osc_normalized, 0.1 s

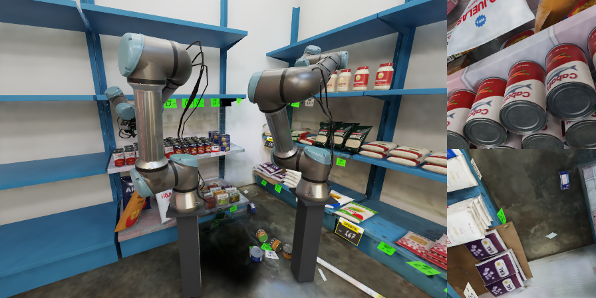R 375 -365 764, 52 -2 -86, 2 100 -1, 88. L 398 581 580, 57 -18 -80, 20 98 -8, 88. Camera -771 231 794, 96 -12 -26, -13 -99 -1

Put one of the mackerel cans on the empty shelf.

[0.000, 0.000, 0.000, 0.000, 0.000, 0.000, -1.00, -0.054, 0.183, -0.071, 0.005, -0.084, -0.009, -1.00]
